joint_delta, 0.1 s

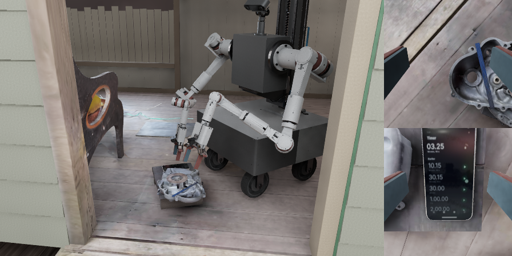R joints 129 -77 -138 -89 27 100 63, 478 -173 167, 20 -5 -98, -29 -96 -1, 76. L joints -117 -77 143 -110 -9 103 -59, 621 241 329, 41 3 -91, 8 -100 0, 77. Torso joints 21. Base. Camera 1294 1422 1000, -47 -81 -34, -87 50 0

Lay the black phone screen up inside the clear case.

R506500490461470522517501 L500500500500500500500501 B500500500
